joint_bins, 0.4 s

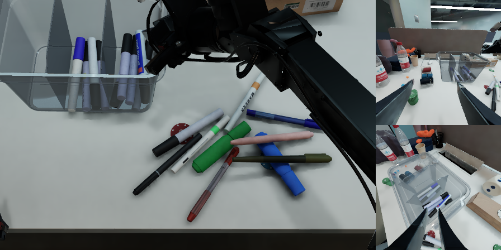R joints 32 118 106 -27 -19 -12, 470 46 192, 43 66 -61, 81 -58 -6, 23. L joints -1 2 1 2 0 0, 250 300 178, 100 -1 -1, -1 -100 0, 88. Camera 0 1 847, 44 -1 -90, 2 -100 2

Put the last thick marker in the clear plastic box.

115 128 140 80 106 59 63 128 128 128 128 128 128 255
